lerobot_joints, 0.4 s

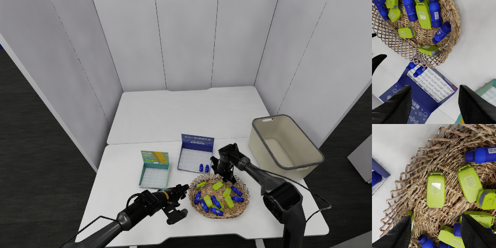R joints 26 114 -89 -1 69 86, 360 -129 135, 4 4 -100, -85 -52 -5, 51. L joints -42 74 -48 1 31 115, 248 76 215, 45 -42 -79, -19 82 -54, 49. Camera -90 43 994, 70 -1 -72, -5 -100 -3
{"right_j1.pos": 25.7, "right_j2.pos": 113.6, "right_j3.pos": -88.9, "right_j4.pos": -0.8, "right_j5.pos": 68.8, "right_j6.pos": 86.3, "right_grip.pos": 51, "left_j1.pos": -42.3, "left_j2.pos": 73.6, "left_j3.pos": -48.0, "left_j4.pos": 1.1, "left_j5.pos": 30.9, "left_j6.pos": 115.5, "left_grip.pos": 49}

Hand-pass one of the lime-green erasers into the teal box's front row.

{"right_j1.pos": 25.8, "right_j2.pos": 115.3, "right_j3.pos": -87.9, "right_j4.pos": -1.5, "right_j5.pos": 67.0, "right_j6.pos": 87.2, "right_grip.pos": 51, "left_j1.pos": -43.4, "left_j2.pos": 74.5, "left_j3.pos": -49.0, "left_j4.pos": 2.2, "left_j5.pos": 30.6, "left_j6.pos": 114.8, "left_grip.pos": 48}
